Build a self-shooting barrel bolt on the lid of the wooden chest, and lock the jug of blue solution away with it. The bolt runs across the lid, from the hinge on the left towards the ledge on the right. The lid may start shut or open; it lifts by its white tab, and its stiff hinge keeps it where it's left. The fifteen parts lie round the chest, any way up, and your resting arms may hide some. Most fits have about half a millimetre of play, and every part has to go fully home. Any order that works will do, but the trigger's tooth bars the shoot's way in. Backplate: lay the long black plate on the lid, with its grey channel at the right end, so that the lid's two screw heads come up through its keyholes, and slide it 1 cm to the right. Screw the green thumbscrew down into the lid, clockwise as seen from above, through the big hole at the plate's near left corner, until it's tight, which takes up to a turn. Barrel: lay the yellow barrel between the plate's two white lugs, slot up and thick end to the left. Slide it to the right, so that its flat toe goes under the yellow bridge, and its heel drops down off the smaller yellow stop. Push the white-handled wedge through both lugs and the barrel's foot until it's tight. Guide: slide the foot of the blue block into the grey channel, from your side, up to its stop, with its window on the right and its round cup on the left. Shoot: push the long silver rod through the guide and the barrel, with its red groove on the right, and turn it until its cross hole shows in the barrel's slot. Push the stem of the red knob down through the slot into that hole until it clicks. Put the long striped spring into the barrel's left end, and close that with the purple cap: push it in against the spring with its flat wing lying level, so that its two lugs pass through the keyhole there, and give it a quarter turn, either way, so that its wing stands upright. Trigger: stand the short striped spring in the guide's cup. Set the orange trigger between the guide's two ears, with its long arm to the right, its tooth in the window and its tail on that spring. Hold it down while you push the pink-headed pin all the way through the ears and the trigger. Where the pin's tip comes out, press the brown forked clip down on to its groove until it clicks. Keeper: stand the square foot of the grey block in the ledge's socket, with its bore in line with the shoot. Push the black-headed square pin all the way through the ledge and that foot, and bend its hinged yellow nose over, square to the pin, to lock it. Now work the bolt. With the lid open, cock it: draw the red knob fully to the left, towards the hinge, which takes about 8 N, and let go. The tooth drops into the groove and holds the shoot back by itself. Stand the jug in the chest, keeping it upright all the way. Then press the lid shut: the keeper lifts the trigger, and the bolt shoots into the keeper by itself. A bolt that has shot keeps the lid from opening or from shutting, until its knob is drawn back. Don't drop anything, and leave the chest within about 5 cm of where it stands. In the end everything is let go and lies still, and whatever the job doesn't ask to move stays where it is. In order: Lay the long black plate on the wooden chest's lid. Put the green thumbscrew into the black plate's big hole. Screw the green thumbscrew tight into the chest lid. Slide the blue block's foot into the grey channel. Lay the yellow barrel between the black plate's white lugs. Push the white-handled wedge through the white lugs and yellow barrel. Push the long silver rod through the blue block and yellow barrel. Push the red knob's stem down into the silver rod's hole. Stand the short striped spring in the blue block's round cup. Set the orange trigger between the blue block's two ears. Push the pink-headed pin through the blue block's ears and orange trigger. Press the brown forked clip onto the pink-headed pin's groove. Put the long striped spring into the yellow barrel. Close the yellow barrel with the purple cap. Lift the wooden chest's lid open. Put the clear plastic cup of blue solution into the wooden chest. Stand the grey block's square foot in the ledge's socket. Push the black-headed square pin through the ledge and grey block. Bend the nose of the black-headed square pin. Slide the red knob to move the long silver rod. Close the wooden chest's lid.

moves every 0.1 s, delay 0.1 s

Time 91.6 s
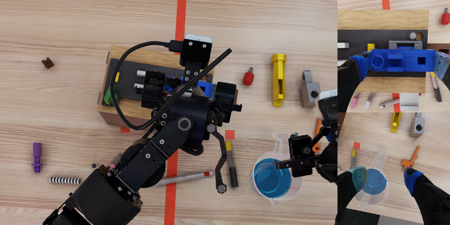C576 R557664280495587549599497516048e565635203 L509672304509586551598500482074e467641241

L502497508
L501497507
L501497505e496497507
L500500500500500500490
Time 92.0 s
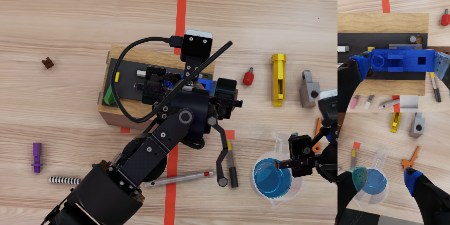C576 R557664280495587549599497516048e565635203 L509672304509587549598500482074e468640242

hold
hold
hold
R500510511501502500500 L500500500
R500520522501504501500
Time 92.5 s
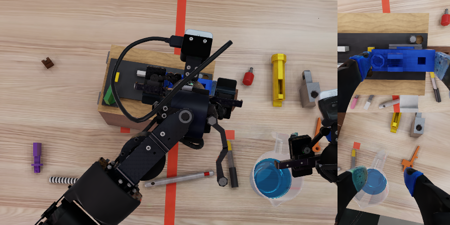C576 R557666282496587549599496515048e565635205 L509672304509587549598500482074e467640243

R498521523501505502500
R497521525501505503500 L500500500500500500514
R497523527501505503500e494505523 L500500500500500500508
R497520523500505502500e495504520 L500500500500500500506
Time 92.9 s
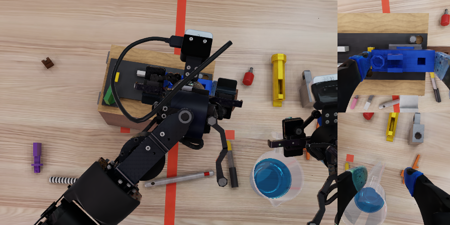C576 R558675291497587550600499508048e562638211 L509672304509586549598499482083e466640243

R498519524500504501500 L498491495
R497522527501505502500 L497482490
R496517521501504502500 L498483494
R495517521500504502500 L489488493503501499500
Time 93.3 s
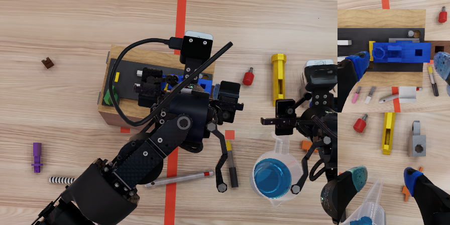C576 R558684299499587550600500502048e559639220 L509667302510587549598499482082e464641243

R496521526500505501500 L479490489503501498500
R495514518500503501500 L483497490
R493509515501502502500 L476503492502501500500
R496511517501503501500 L468501491505502499500
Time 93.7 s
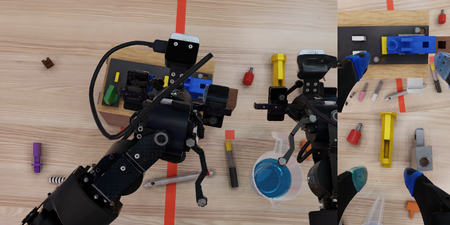C576 R558690306501586550600501497048e556640227 L503663300514583553598498479082e458642240

R496515517500503501500 L461502491505501499500e472508470
R495507512 L460505489e475505471
R495501505 L461505487500500501500
R497499502 L460503488
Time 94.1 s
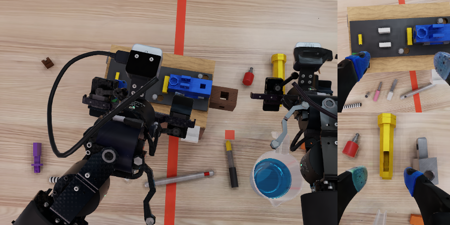C576 R557693310502587550600501494048e554639231 L488662297516580558597498476082e448644232

R497500501 L473503492
R497500501 L472504494498500502500
R497500501 L468503494498502502500
R498500501 L458503495498500504500
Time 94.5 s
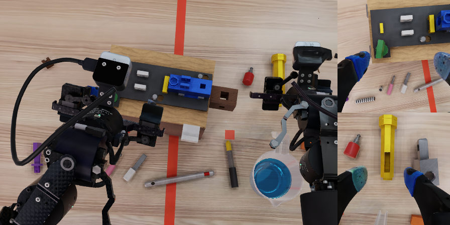C576 R557693310502587550600501494048e553639231 L477663295516580557597499474082e440642227

L473504495498500503500
L473504496497500503500
L468504495496501502500e473485493
L458504496496500503500e468481491
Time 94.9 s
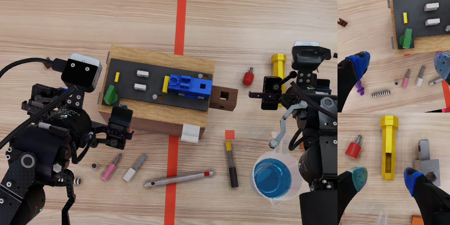C576 R557693311501586550600501494048e553639231 L466663294516582554596499472082e432639223

L470504496497500504500
L470504495497500504500
L468504493497502502500
L460505493497499503500
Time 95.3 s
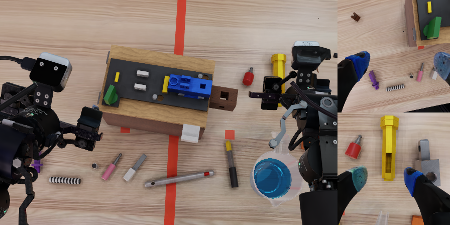C576 R557693311501586550600501494048e553639231 L455663293515584552595502469082e424633221

L472506493497499502500e483484491
L478505493497500502500e485484492
L478503493497501502500
L479503493
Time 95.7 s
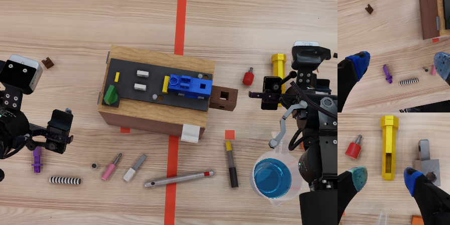C576 R557693311502586550600501494048e553639231 L446664292515586550595502469082e418628217

L483503494
L486504494
L488503495498500501500
L490503495
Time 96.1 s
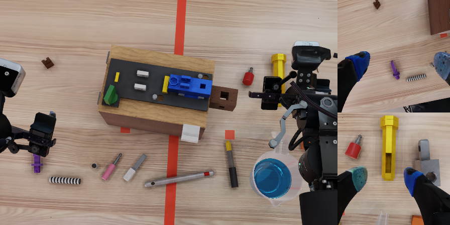C576 R557693311502586550600501494048e553639231 L440664291514586549595502469082e416625215

L490502496
L490502496
L490503496499500501500
L494503497
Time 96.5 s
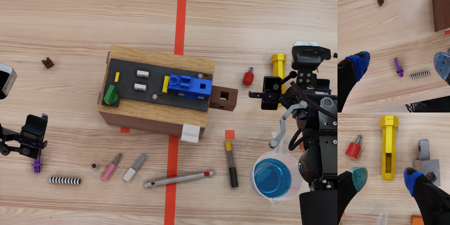C576 R557693311502586550600501494048e553639231 L438665290514586549595503468082e415624214

L496502497
L498501498
L498501498
L498501498
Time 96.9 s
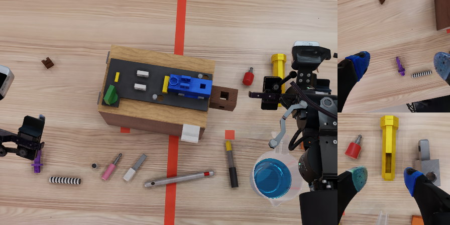C576 R557693311502586550600501494048e553639231 L437665290514586548595503468082e415624213

L498501498
hold
hold
hold
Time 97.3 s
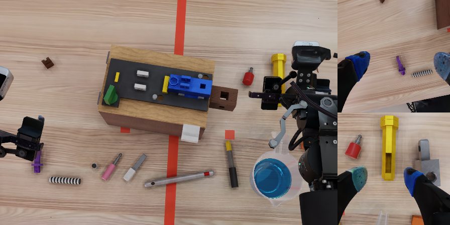C576 R557693311502586550600501494048e553639232 L437665289514587548595503468082e415624213

hold
R500506504500500500493
R501512507500500500493
R500515509500500500494
R499515509
R498515510
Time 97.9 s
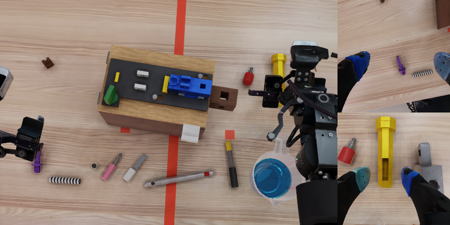C576 R558699314503586551600501493039e552638236 L436665289514587548595503468082e415624213

R499515510
R498508507
R498501503
R498499501
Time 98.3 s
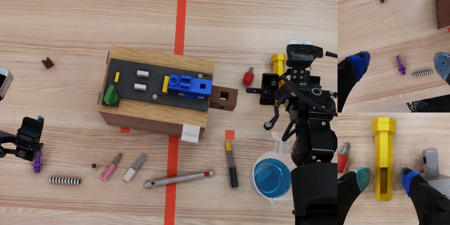C576 R557703316503586550600501493039e550636240 L436665289514587548595503468082e415624213

R499500500500499500460
R500500500500499500460
R499500500500500500476
R500500500500500500479
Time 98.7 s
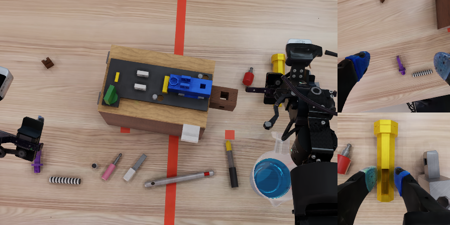C576 R557703316502586550600501494022e550636240 L436665289514587548595503468082e415624213

R500500500500500500479
R500500500500500500479
R500493499
R501486498499501500490
R502481499
R506481499
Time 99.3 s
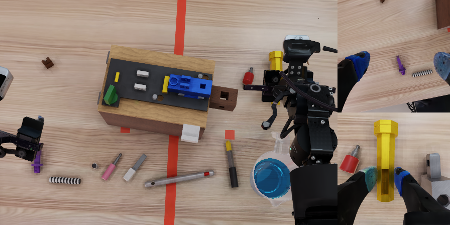C576 R555698316502587550600501495022e550637239 L436665289514587548595503468082e415624213

R506489499
R505497499
R505501498
R505500498
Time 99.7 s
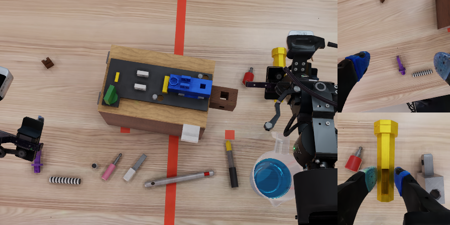C576 R556696316502587550600501495022e551637238 L436665289514587548595503468082e415624213

R504500499
R504500499
R503500499
R502500499
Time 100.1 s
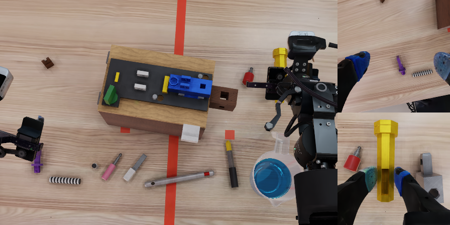C576 R557696316503587550600500494022e551637238 L436665289514587548595503468082e415624213

hold
hold
hold
R486489509501492501490
R471478517502484502490
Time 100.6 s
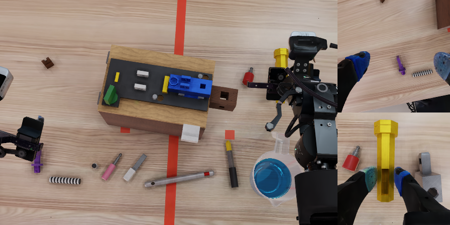C576 R556696315501587549600501497022e551637239 L436665289514587548595503468082e415624213

R465474522503483502490
R467474522503485502490
R471481516502487502490
R466479517502486501490
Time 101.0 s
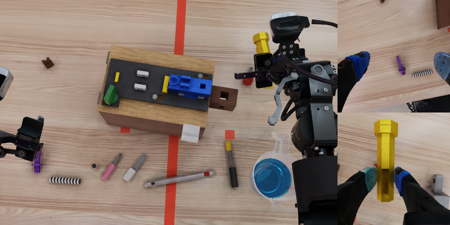C576 R545687323488586551598503518022e550634244 L436665289514587548595503468082e415624213

R459475519501483501490
R452469522503481502490
R452465522504481502490
R453468513503481501490
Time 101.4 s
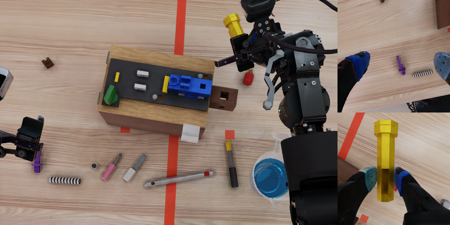C576 R530677330476585547591503541022e547630250 L436665289514587548595503468082e415624213

R454471507502481500490
R456478499502481500490
R457482495502482501490
R469489494501487501490
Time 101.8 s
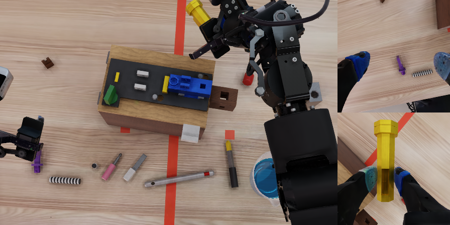C576 R515670330465584541579503562022e543627255 L436665289514587548595503468082e415624213

R469491492501487501490e499494506
R465493488500485501490e500493506
R474494492501488499490
R475494492501488500490
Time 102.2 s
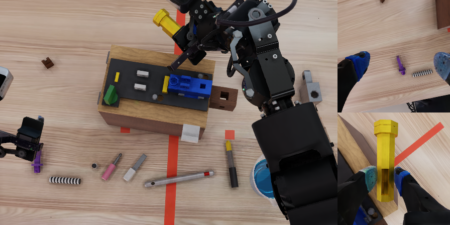C576 R504668326459584534568504574022e541625256 L436665289514587548595503468082e415624213

R466493487500484501490
R471495489499488501490
R474493489499487500490e497488509
R473493486499483499490e498485511
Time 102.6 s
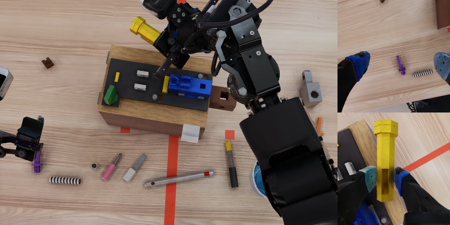C576 R493667321452584524554507584022e539623258 L436665289514587548595503468082e415624213

R476492484500481498490
R480492484499483498490
R484494488499489499490
R488497488499491499490e501491506
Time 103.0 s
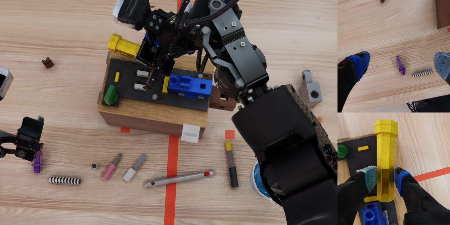C576 R486665316450586513535507594022e538620261 L436665289514587548595503468082e415624213

R491499485498491498490e504491506
R496499489499492497490
R499498492499493498490
R497498493499494500490
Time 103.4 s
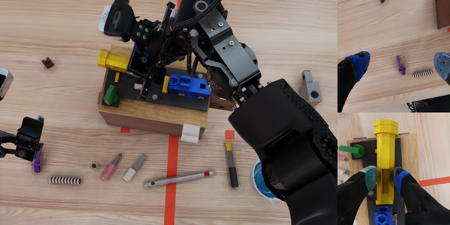C576 R483665310451587504525510596022e538618262 L436665289514587548595503468082e415624213

R498500495500496500490
R500502496500497499490e506491505
R500503496500497500490e507490505
R504503498501497498490
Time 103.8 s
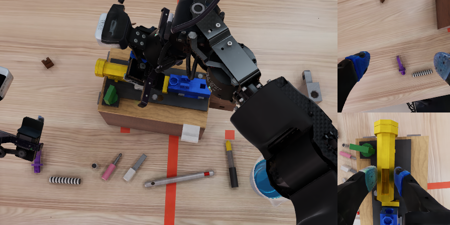C576 R482667307451587500519511597022e539617263 L436665289514587548595503468082e415624213

R503502499
hold
hold
hold
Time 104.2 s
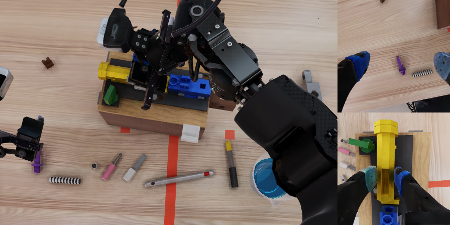C576 R483667307452588500519511598022e541616263 L436665289514587548595503468082e415624213

hold
R500499501504499501490
R501499501509499501490
R503500500511500500490
R504503498510500500490
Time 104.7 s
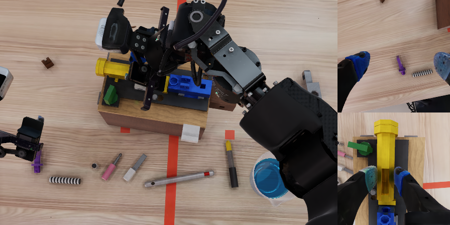C576 R483665308451586509518500598022e543617262 L436665289514587548595503468082e415624213

R503503498505500500490
R502502498e505498500
Re502496502
hold
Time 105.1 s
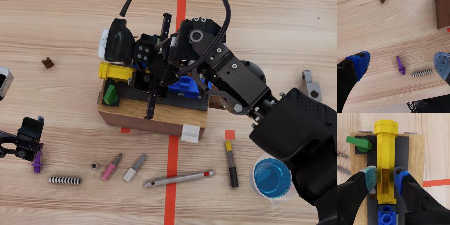C576 R484667307451587512517496598022e546618261 L436665289514587548595503468082e415624213

R500498502
R500498501
hold
hold
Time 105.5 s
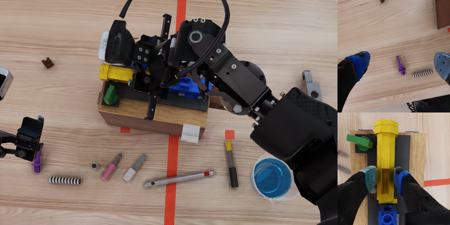C576 R484667307451587512517496598022e546618261 L436665289514587548595503468082e415624213

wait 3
R499500500496500501490
R499500500492499502490
R498499502490500502490
R495497501490500502490
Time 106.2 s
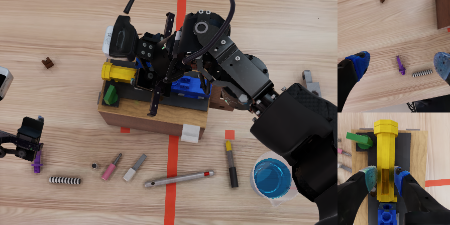C576 R485667307450586505518505598022e545617262 L436665289514587548595503468082e415624213

R495499500495499502490
R496502499
R497503499
R497504498
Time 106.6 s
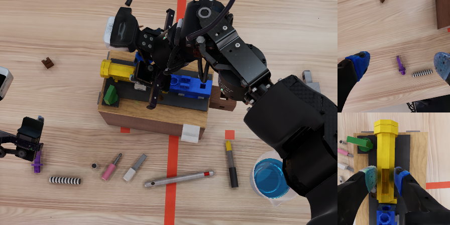C576 R484667308448585502519510598022e543615263 L436665289514587548595503468082e415624213

R498502499
R498500501
R499501501501499499490
R500502501502500499490
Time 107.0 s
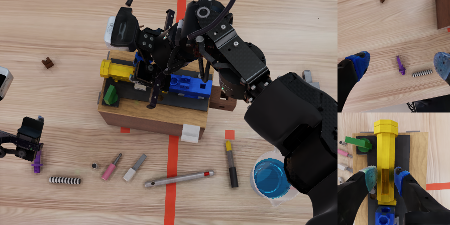C576 R484668308448585501518510598022e543614264 L436665289514587548595503468082e415624213

R499502500503500499490
R499502499504500499490
R501504499504500499490e504508495
R502504499504500499490e504509495
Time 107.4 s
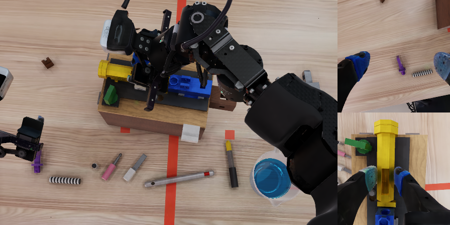C576 R483668308449586505517504598022e544615263 L436665289514587548595503468082e415624213

R502504499504501500490
R502504498503501499490
R502503499503501499490
R502504499503500499490
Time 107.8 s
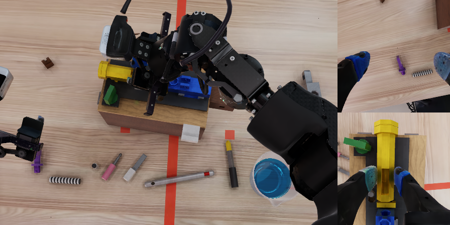C576 R483668308449585510518499598022e545617262 L436665289514587548595503468082e415624213

R502505499503500499490
R502505499
R502504499
R502504499
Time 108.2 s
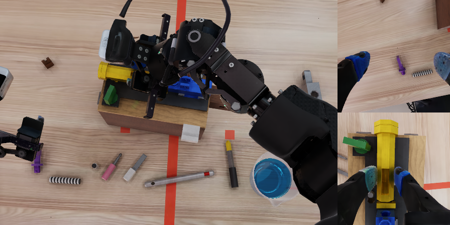C576 R483668308449585512517496598022e546617261 L436665289514587548595503468082e415624213

R502503500
R502503500
R502503500
R502503499
R502502499
R501502500
